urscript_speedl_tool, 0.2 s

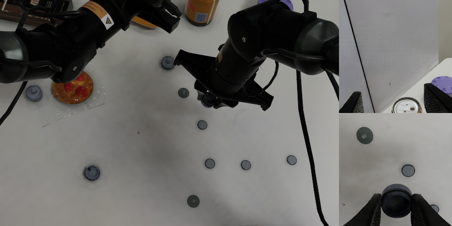R 136 603 288, -8 100 5, 90 9 -42, 24. L 37 470 441, 62 7 78, 78 7 -62, 50. Camera 708, 10 92 39, 99 -10 0

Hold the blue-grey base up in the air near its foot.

speedl(in_tool([0.144, 0.067, -0.124, 0.00, -0.19, 1.48]), a=5) # right
rq_move(224) # right
speedl(in_tool([0.000, 0.000, 0.000, 0.00, 0.00, 0.00]), a=5) # left
rq_move(126) # left
